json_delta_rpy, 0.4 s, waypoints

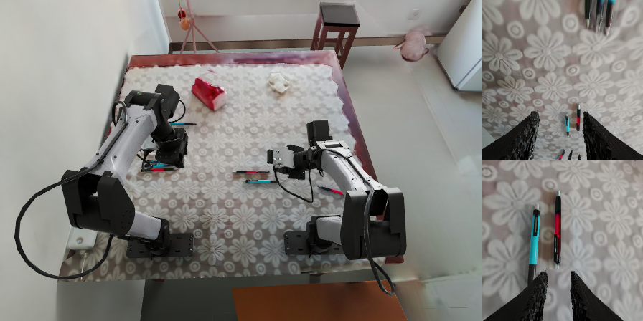R 231 -128 80, 25 60 -76, 96 -3 29, 24. L 219 168 157, -2 -17 -99, 99 -11 -1, 43. Camera -191 -9 870, 49 0 -87, -1 -100 -1

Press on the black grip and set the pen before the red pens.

{"right": {"position": {"x": 4.2, "y": 0.2, "z": 6.6}, "rotation": {"roll": 0.0, "pitch": -2.2, "yaw": 0.0}, "grip": 0.27}, "left": {"position": {"x": 0.0, "y": -0.1, "z": 0.0}}}
